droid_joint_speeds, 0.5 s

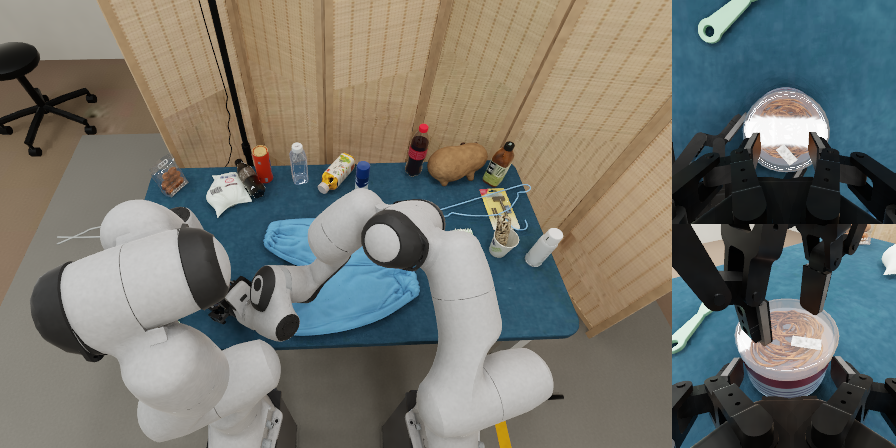R joints 18 53 44 -114 -160 141 87, 324 364 32, 49 69 -53, 82 -57 1, 82. L joints 26 -5 -5 -163 -1 158 -117, 338 382 86, 0 0 -100, 100 8 0, 46. Camera -154 27 1102, 57 0 -82, 1 -100 1

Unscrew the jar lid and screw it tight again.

[0.00, 0.00, 0.00, 0.00, 0.00, 0.00, 0.00, 0.49, 0.06, 0.07, -0.07, 0.00, 0.00, 0.06, -0.66, 0.46]
